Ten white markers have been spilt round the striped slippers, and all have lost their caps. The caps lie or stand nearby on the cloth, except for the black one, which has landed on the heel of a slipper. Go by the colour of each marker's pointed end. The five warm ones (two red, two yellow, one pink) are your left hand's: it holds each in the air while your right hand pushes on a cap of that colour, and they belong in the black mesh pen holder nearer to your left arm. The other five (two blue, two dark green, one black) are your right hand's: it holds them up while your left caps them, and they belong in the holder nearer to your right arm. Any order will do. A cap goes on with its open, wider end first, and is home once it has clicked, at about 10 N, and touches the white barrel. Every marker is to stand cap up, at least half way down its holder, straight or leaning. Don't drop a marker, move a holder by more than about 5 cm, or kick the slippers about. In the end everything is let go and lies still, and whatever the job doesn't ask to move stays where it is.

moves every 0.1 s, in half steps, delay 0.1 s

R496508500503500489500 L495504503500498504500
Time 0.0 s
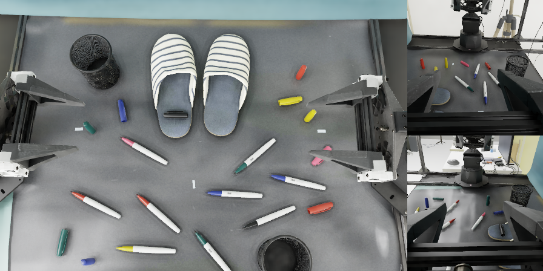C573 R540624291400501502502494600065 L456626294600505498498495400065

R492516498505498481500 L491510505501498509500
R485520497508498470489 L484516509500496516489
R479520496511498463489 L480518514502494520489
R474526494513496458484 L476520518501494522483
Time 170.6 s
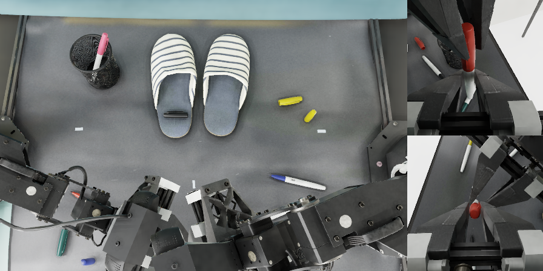C573 R497627248447584487466493594014 L498638249578554468463499407010

R499496498501500502514
R499492498 L500502504
R497492499 L501502506
R498492501 L501502506
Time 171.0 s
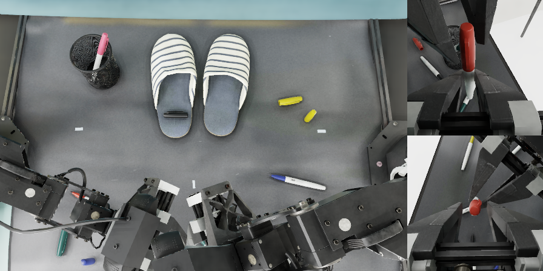C573 R498627247448585487466493594028 L498638248578553468462499407010

R497494502 L501502506
R504486502
R509478504
R519462505 L500502504
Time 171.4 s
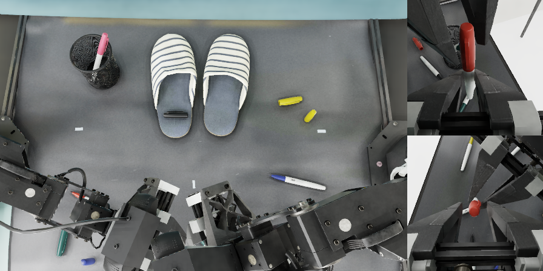C573 R497627247448584487466493594028 L498638248578553468462499407010

R527446507
R539450515498500497500 L490502519501496502491
R547466521498502492500 L479500535502494503491
R542492524496504486505 L470494559502490503491
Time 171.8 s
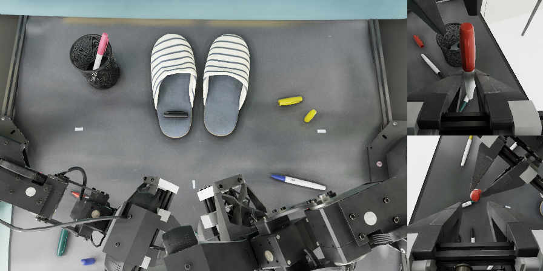C573 R502622248450586488466494594028 L497639249578555469464499407010

R536514526496504481505 L463488572502488503491
R527528526498506480500 L466490566502488503491
R523532524499506482500 L466494566500486504491
R521536520499506482500 L465496567500486504491
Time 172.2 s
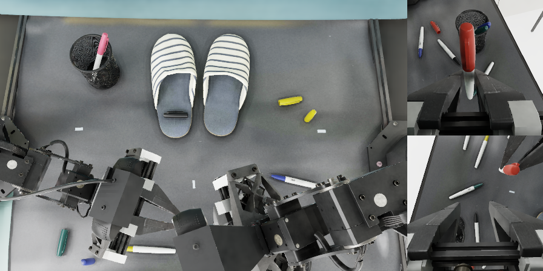C573 R507624251458590487468498595032 L492638261578557475470499405010

R521538520498506480500 L462496575501484506491
R521542520497506479508 L463496579501482506491
R518544520497508479508 L462498578503482505491
R517550518497506479500 L462500578503482505491
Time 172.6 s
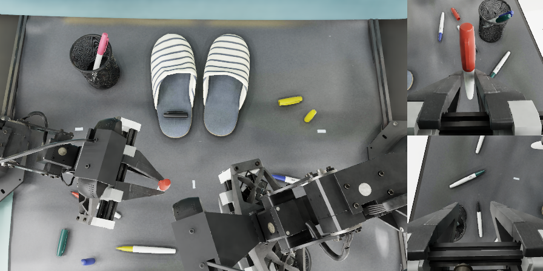C573 R511629254466593487471503596037 L486637274578560484480499402010

R515552519498508476500 L462500578501480506491
R515556519498508476500 L463504579501478506491
R515556519498508476500 L462504578501478506491
R514554517498508476500 L462504578500478507491
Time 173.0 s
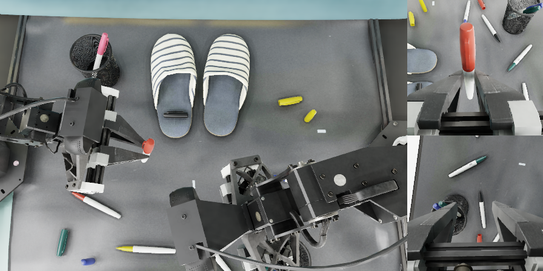C573 R513635256475596486475507596040 L479637288578563494493499400010

R516552516499508475500 L462504578500476507491
R516552516498508476500 L463506579500476507491
R516554516498508476500 L463506577500476507491
R516552516498510476500 L464508578500474507491
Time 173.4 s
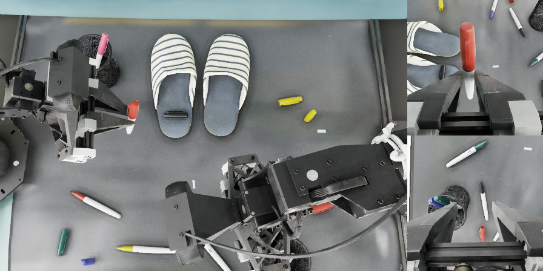C573 R515643258486598486479511597040 L473637302576565505507499400010

R516552516499510475500 L463510577501474509491
R516552516498510476500 L463510577498472508491
R518552515497508474500 L463510577498472508491
R518552515498510476500 L464510578498472508491
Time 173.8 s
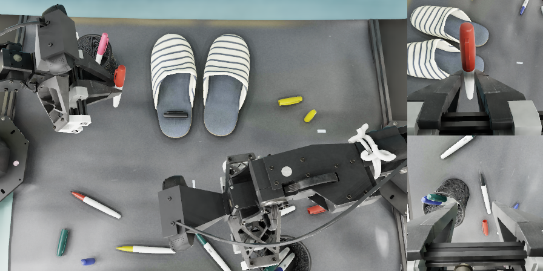C573 R517651260498599485486514598040 L466637317571568518526499403010

R518552515498510476500 L463512577498472508491
R517552513499510475500 L462512578497472506491
R517550513499510475500 L463512577497472506491
R519550512498510476500 L463514577497470506491
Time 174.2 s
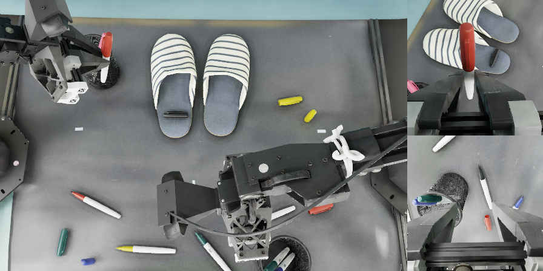C573 R519658262509598485493516599040 L459639331564571529542499409010

R520550514498510476500 L463516577497472506491
R518550515498510476500 L465518576495472507491
R517550513499510475500 L465526576495472507491
R519548512498510473500 L465532571495474507491
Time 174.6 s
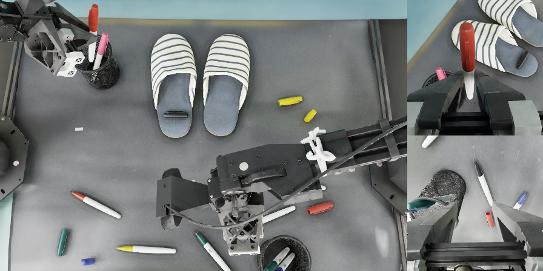C573 R521666263519597483500517599040 L452642343555574538557499418010

R518546511499510475500 L468532569497476506491
R518546511498510476500 L471552549498482504491
R515546510499510478500 L475570528498488504491
R515542510499510478500 L476584511496492505491
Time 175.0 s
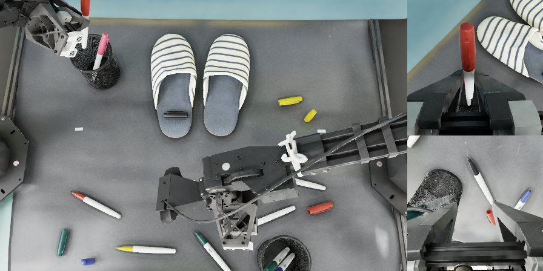C573 R523672264529594482507516598040 L447648352549576543567499425010

R515540510499510478500 L480582502498496504491
R513536506499510478500 L484578496
R510528506499508482500 L489566493
R507522505498508485500 L492556493
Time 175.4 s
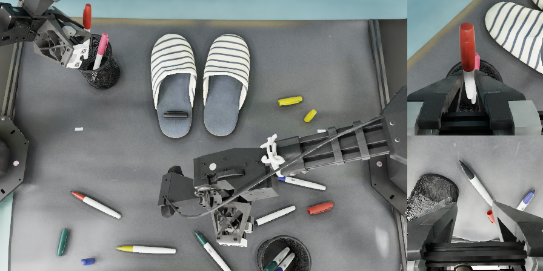C573 R525679265538590481514515598040 L444660353547576544569499427010

R507514505498506489500 L494540494
R507512505498504489500 L494534494
R506510503499504491500 L494532494
R506508503499504491500 L495532496
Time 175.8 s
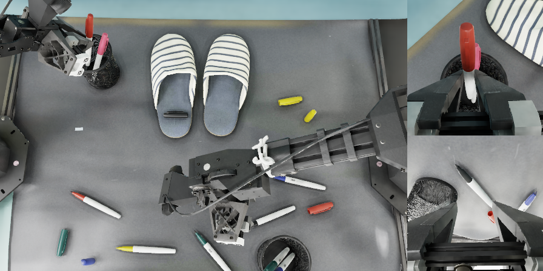C573 R525682265542588480517514598040 L443666352548576544569499427010

R504508502499504491500 L495530496
R504506502498504492500 L495528496
R506508503498504492500 L494526494
R505506504498504492500 L494526494
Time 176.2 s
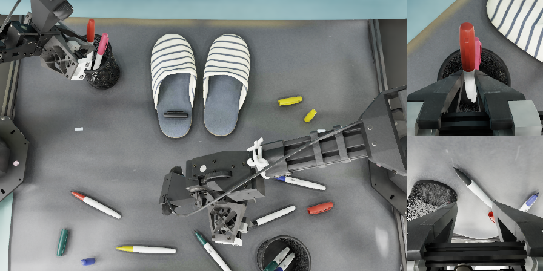C573 R526684265545587480518513597040 L443669352548576544568499427010

R505504504499502494500 L495522496
R505502504 L496518498
R505500504 L496512498
R504498502 L496512498
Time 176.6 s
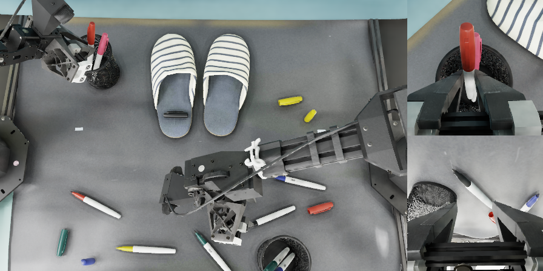C573 R526685265546586480519513597040 L442671351548576544568499427010

R505498504 L496512498
R504500502 L496512498
L499508498
L498506497
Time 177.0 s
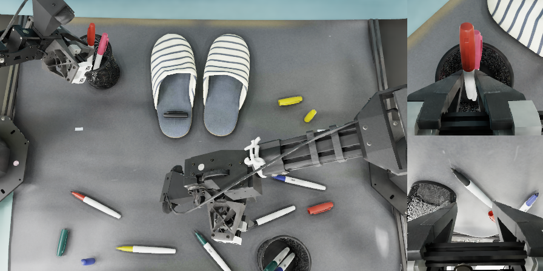C573 R526685266547586479520513597040 L442672351547577544568499427010

hold
hold
hold
hold
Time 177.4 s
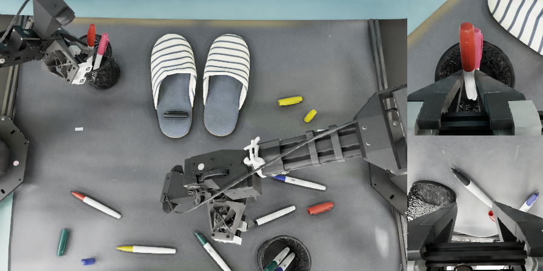C573 R526685266547586479520513597040 L442672351547577543568500427010

L500500500500500500514
L500500500500500500512
L502500499500500500509
hold
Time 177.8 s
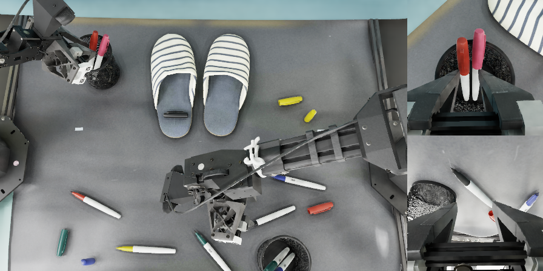C573 R526685266547586479520513597040 L442672351547577544569499427020

hold
hold
L498494497
L494488494
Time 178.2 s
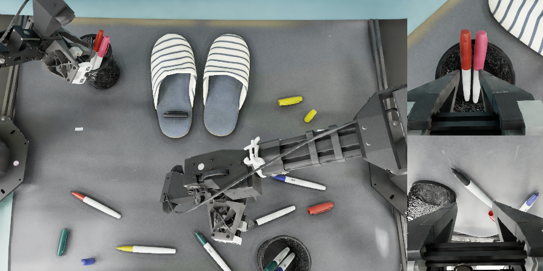C573 R526685266547586479520513597040 L442672351547577543569500427020

L491476492
L489468488
L485460486494492497500
L484458484488486495500
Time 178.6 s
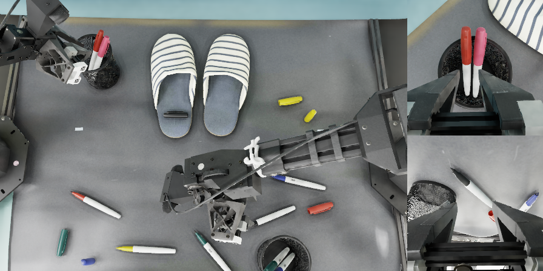C573 R526685266547586479520513597040 L440669349546578543569499428020

L486454483481476490505
L492448486479468487505
L500448484476466486507
L510448481474468487505
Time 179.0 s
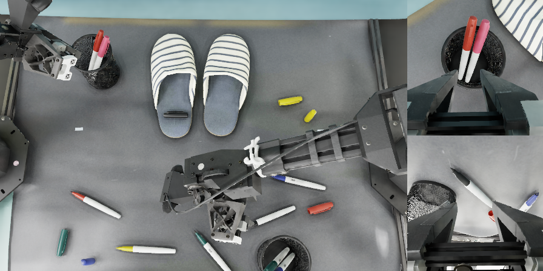C573 R526685266547586479520513597040 L436663346543581540580486441025

L521458476472470488506
L530464476472470488500
L539472475472470488500
L544480477472470491500
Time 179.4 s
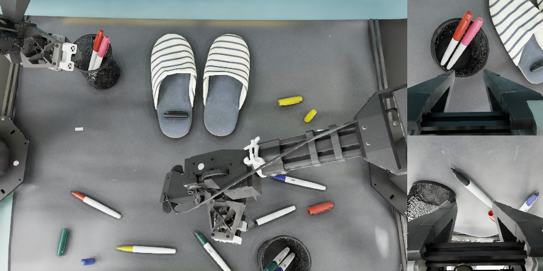C573 R526685266547586479520513597040 L439658341541585533588472463031

L545486478471470494500
L546490480472470495500
L547492482474468494500
L547494482475466496500
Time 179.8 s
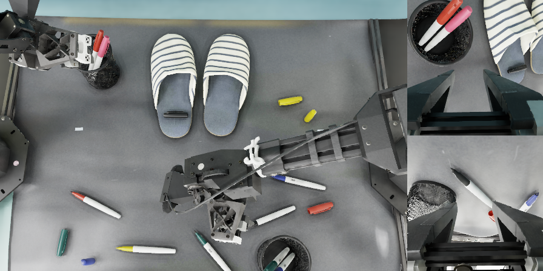C573 R526685266547586479520513597040 L446658336538589524593463492032

L547494482476466498500
L547494482477466500500
L547496482477464500500
L547498482478464501500
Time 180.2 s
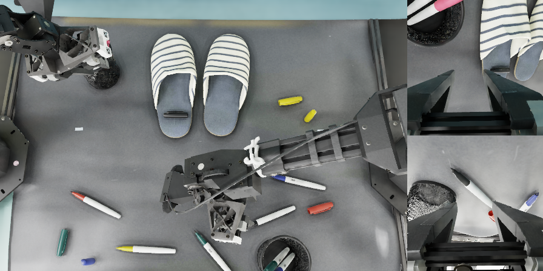C573 R526685266547586479520513597040 L454659332533593517591464521032

L547500485480464502500
L546500483480464502500
L547502485482462501500
L547502485483462503500
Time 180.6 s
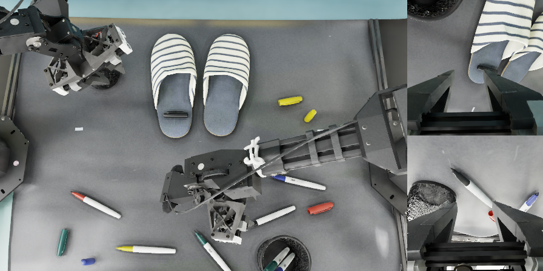C573 R526685266547586479520513597040 L460660330529595512584469544032

L547502485484462505500
L546504483484462505500
L546504483485460506500
L544506484487460505500
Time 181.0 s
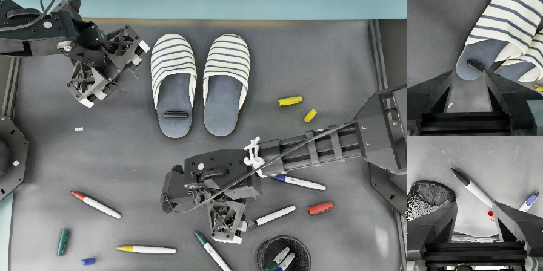C573 R526685266547586479520513597040 L468663326522597508568479570032

L544506484487460505500
L544506484490460506500
L542508485489458509500
L542508485491458508500
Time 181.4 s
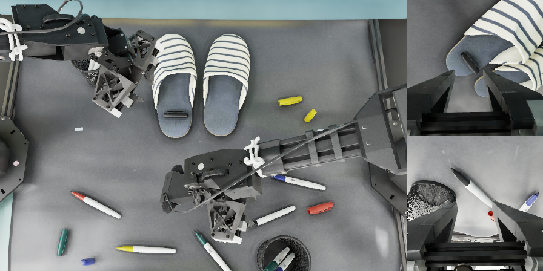C573 R526685266547586479520513597040 L474666324516599505550488586032

L540510486492458507500
L540512486492458507500
L536514486493460508500
L532514488495462507500
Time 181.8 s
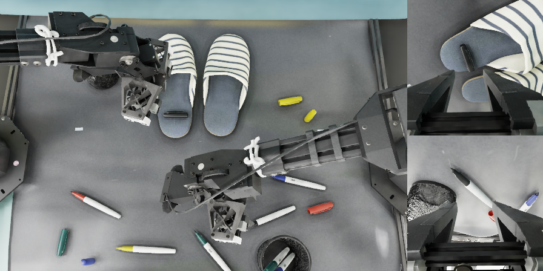C573 R526685266547586479520513597040 L480671321509600503525495597032

L523506491498474504500
L519504493498478504500
L518500494499478503500
L516500495499478503500
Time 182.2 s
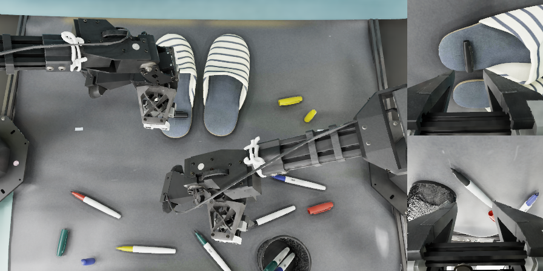C573 R526685266547586479520513597040 L484675320504600501507498600032

L513500495499480503500
L511498496499482503500
L508500498499482503500
L508498498500482500500
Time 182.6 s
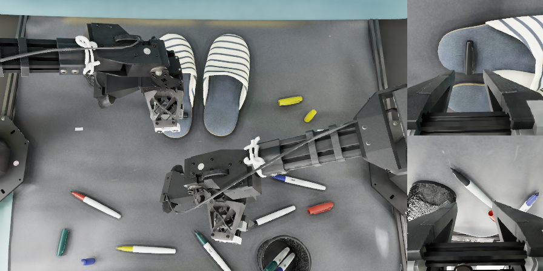C573 R526685266547586479520513597040 L485678319501600501494500600032

L506494499500488500500
L506488499
L506484499
L506484499
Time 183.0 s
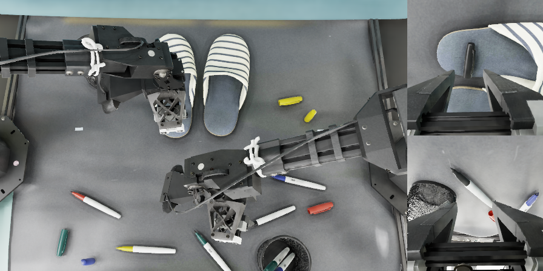C573 R526685266547586479520513597040 L485679319499600500488500599032

L506484499
L506482499
L505484497
L503488498
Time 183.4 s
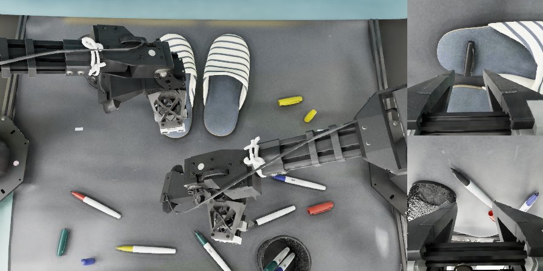C573 R526685266547586479520513597040 L485679319499600500488500599032

L502490499
L503490501
L503492501
L501496502
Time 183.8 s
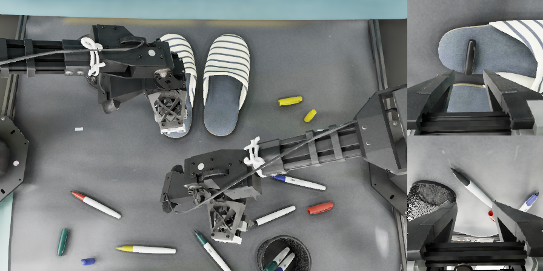C573 R526685266547586479520513597040 L486678319500600501488499599032

L499498503
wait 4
L500468500
L500438500
L500420500
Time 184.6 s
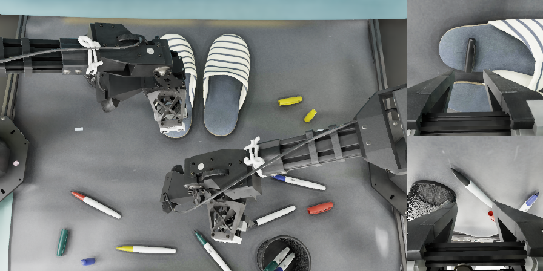C573 R526685266547586479520513597040 L486675319500600501488499599032

L500424500
L500454500
L500480500
L502496499
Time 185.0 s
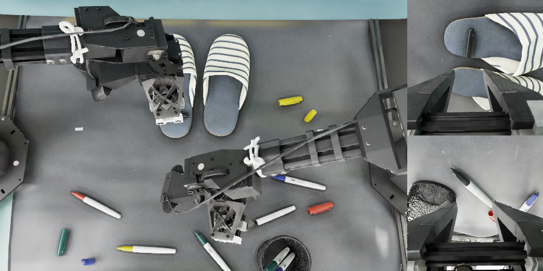C573 R526685266547586479520513597040 L486664319501600501488499599032

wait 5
R504504500 L500514500500502500500
R508510498 L503524501500504500500
R515518498 L501546502500506500500
R520524495 L496568498500508504500
